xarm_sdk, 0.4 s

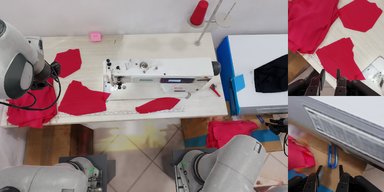R 200 -792 -73, 42 22 -88, 47 -88 0, 36. L 369 338 258, 7 8 -99, 71 -70 0, 26. Camera 79 2 926, 31 -5 -95, -6 -100 4
right.set_servo_cartesian([199.9, -791.8, -72.7, -179.7, -28.2, 27.6])
right.set_gripper_position(343)
left.set_servo_cartesian([369.1, 337.7, 258.3, -179.7, -5.9, 45.5])
left.set_gripper_position(248)

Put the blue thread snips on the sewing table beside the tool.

right.set_servo_cartesian([206.6, -787.6, -87.4, -179.8, -28.4, 27.3])
right.set_gripper_position(348)
left.set_servo_cartesian([369.2, 337.7, 258.2, -179.7, -5.9, 45.5])
left.set_gripper_position(252)
